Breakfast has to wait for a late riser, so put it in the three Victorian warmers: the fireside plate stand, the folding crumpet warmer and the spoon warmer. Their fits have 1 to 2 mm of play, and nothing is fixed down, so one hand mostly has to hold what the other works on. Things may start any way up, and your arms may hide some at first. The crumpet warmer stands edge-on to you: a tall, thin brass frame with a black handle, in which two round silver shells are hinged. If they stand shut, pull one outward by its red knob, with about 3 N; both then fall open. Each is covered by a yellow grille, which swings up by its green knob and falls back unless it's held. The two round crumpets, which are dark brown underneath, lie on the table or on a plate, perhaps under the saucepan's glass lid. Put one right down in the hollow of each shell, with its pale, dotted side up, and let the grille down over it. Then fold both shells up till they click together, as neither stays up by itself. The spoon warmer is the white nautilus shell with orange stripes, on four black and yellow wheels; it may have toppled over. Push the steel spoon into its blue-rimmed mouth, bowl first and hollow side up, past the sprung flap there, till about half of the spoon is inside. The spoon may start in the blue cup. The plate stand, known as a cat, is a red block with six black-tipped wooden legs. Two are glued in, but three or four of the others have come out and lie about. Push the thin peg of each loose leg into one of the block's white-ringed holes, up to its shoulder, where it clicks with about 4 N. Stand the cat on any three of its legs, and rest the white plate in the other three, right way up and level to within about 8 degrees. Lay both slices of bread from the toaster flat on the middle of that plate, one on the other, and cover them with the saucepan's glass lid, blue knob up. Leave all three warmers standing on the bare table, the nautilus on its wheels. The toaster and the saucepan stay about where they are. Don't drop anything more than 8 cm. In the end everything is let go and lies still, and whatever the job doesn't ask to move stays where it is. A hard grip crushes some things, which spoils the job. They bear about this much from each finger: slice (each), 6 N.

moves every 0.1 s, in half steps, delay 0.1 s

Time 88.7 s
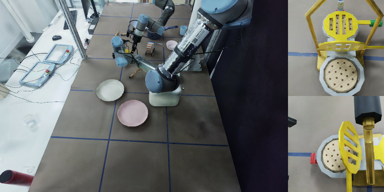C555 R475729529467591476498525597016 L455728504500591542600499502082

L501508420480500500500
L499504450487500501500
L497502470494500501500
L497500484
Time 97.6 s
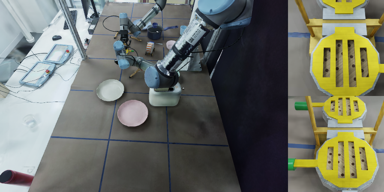C555 R455747562502579439400501498040 L455747509500594534600499502042

hold
hold
L501500502500500500460
L500500500500500500460
L500500500500500500460
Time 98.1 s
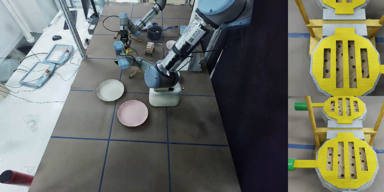C555 R455747562502579439400501498040 L455747510500594534600500502042

hold
L500500500500500500469
L500500500500500500478
L502490499503500501478
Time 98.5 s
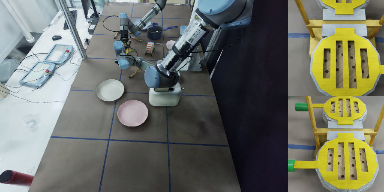C555 R455747562502579439400501498040 L455747510500594534600500502023

L501480497504500500478
L501458497509500500490
L500440496513500500490
L497422497518498501490
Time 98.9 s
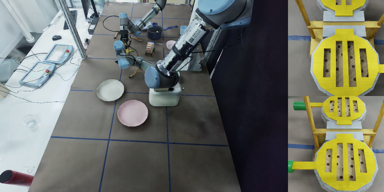C555 R455747562502579439400501498040 L455744510500593536600500502023

L497410503521498502490
L497406512522500501490
L497404521524500500490
L495406533525500502490
